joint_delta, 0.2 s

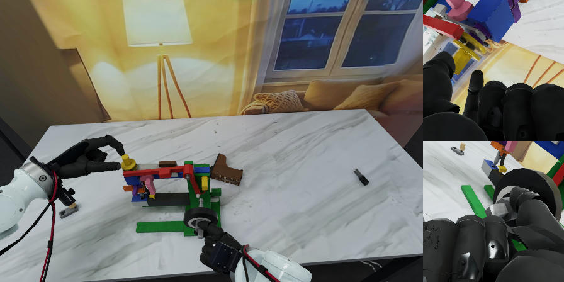R joints -104 -66 52 -125 77 15 -53, 331 23 161, 87 48 10, 2 -24 97, 22, tips 17 -129 201, 26 -146 198, -1 -111 118, 8 -116 107, 22 -114 97. L joints -127 9 156 -104 -17 -18 16, 460 219 277, 2 -97 -24, 99 4 -9, 30, tips -15 137 198, -5 164 191, -10 125 107, -2 127 93, 8 125 80. Camera 77 -4 704, 72 -1 -70, -4 -100 -2

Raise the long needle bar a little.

R500500500500500500500478t500500500i500500500 L500514501490509519506501t501500500i500500500l500500500
